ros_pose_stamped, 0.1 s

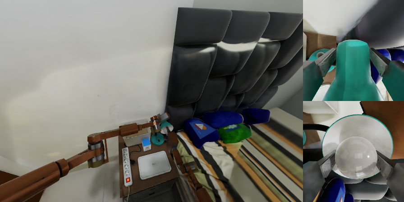R 644 -143 239, 98 19 -1, 1 -3 100, 56. L 750 -120 247, 58 -33 -75, 17 -85 50, 53. Base. Camera 160 2 938, 78 -2 -62, -2 -100 1
right_pose: {position: {x: 0.6443, y: -0.1427, z: 0.2390}, orientation: {x: 0.460, y: 0.540, z: 0.552, w: 0.438}}
right_gripper: {position: 0.0559}
left_pose: {position: {x: 0.7501, y: -0.1205, z: 0.2468}, orientation: {x: 0.921, y: 0.159, z: 0.275, w: 0.226}}
left_gripper: {position: 0.0528}
base: {forward: 0.0000, left: 0.0000, turn_left: 0.000}

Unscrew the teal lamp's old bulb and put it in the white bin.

right_gripper: {position: 0.0532}
left_pose: {position: {x: 0.7483, y: -0.1218, z: 0.2460}, orientation: {x: 0.921, y: 0.159, z: 0.273, w: 0.227}}
left_gripper: {position: 0.0454}
base: {forward: 0.0000, left: 0.0001, turn_left: 0.000}
